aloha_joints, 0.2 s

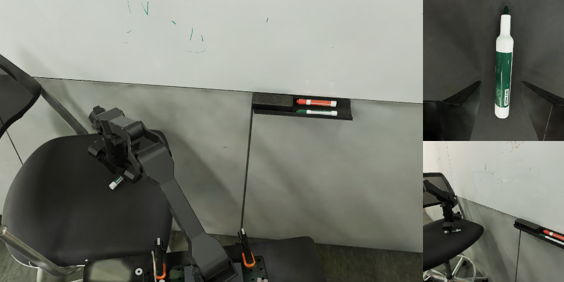R joints 30 152 120 -56 -2 70, 431 255 -83, 2 4 -100, -64 -76 -4, 42. Camera -471 53 1068, 66 -6 -75, -8 -100 1
[0.522, 2.654, 2.091, -0.972, -0.032, 1.222, 0.49]

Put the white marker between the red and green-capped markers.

[0.521, 2.671, 2.082, -0.950, -0.038, 1.220, 0.49]
